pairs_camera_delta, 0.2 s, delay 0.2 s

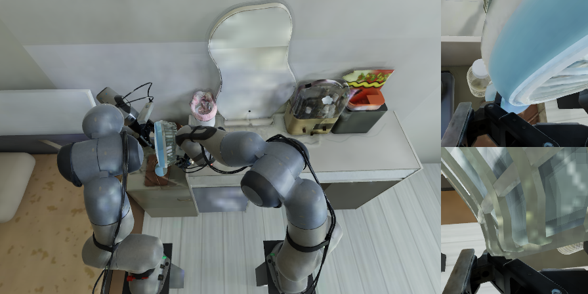R -215 49 1232, -66 29 69, 7 -89 44, 88. L -321 -26 1251, 55 61 57, -7 71 -70, 87. Camera 1369, -1 -51 -86

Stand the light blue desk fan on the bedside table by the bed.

R: position x=-65 y=-16 z=+12 rotation rx=+2.2 ry=-0.5 rz=+2.0 grip=+1 | L: position x=-25 y=+14 z=+1 rotation rx=-1.7 ry=+5.2 rz=-0.2 grip=-1
